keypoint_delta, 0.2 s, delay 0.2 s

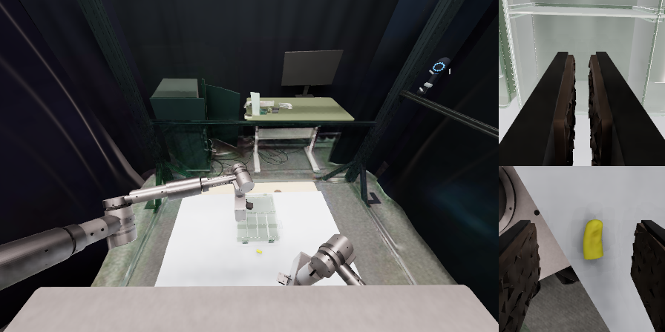R 129 722 159, -13 99 5, 44 1 90, 38. L -41 709 447, 0 100 0, 5 0 -100, 5. Base. Camera 773, 0 66 75, 100 0 0

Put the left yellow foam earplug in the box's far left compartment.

R500500500502500504498500496 L513494471502500470516500528 B500500500
